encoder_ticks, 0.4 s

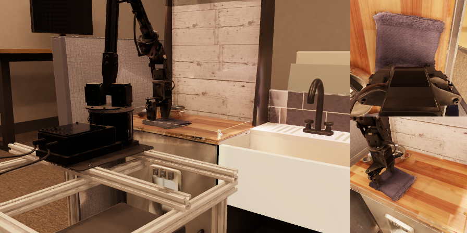R joints 17 9 38 2 44 107, 255 74 23, -1 -1 -100, -100 2 1, 49. Camera -516 -560 203, 79 59 -18, 60 -80 0
2237,2155,2476,2076,2547,3269,49

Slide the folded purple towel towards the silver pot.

2241,2119,2456,2066,2590,3274,49
